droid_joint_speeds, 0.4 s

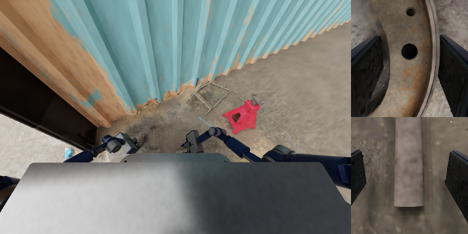R joints -71 87 54 -44 52 56 -94, 388 -63 36, -9 49 -87, 99 17 0, 59. L joints -87 -70 133 -81 -18 47 10, 430 296 19, 22 -25 -95, -74 -68 1, 38. Torso joints 20. Base. Camera 120 0 919, 53 0 -85, 0 -100 0

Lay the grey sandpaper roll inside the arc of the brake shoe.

[0.08, 0.16, 0.10, 0.40, -0.02, -0.15, -0.20, 0.86, 0.00, 0.00, 0.00, -0.01, 0.00, 0.00, 0.00, 0.35, 0.000, 0.000, 0.000, 0.000]
